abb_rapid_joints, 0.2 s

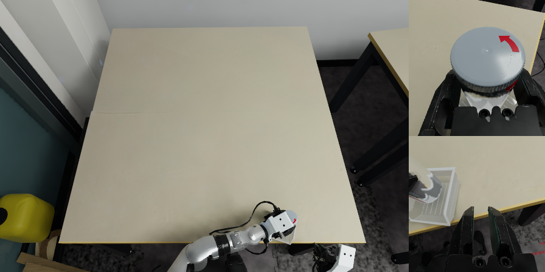R joints 31 -41 -60 -20 61 65 22, 185 -366 89, 83 -2 -56, -21 -93 -29, 15. L joints -78 -18 -77 46 -74 12 10, 273 -279 102, 38 -86 -35, -91 -41 1, 53. Camera 79 6 1070, 49 0 -87, -3 -100 -1
T_ROB_R: MoveAbsJ [30.6,-40.9,-60.2,-20.3,61.2,65.4,22.0], vmax, fine, tool0;
T_ROB_R: g_MoveTo 15.3;
T_ROB_L: MoveAbsJ [-77.6,-17.9,-76.5,45.6,-73.8,12.2,9.9], vmax, fine, tool0;
T_ROB_L: g_MoveTo 52.5;

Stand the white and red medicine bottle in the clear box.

T_ROB_R: g_MoveTo 14.7;
T_ROB_L: MoveAbsJ [-74.7,-19.8,-78.8,50.7,-71.9,8.9,7.0], vmax, fine, tool0;
T_ROB_L: g_MoveTo 40.1;
